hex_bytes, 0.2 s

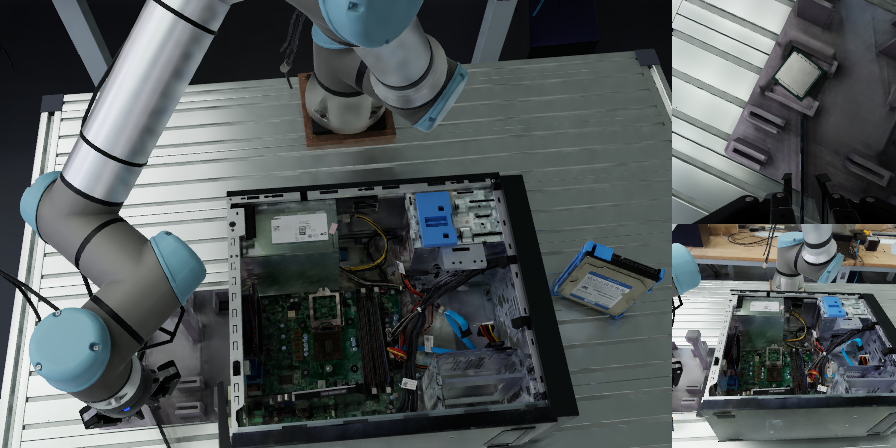R -268 921 190, 0 100 0, 86 0 50, 22. Camera 974, 0 89 46, 100 0 0

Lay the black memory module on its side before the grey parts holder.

80080081F800800800BF4
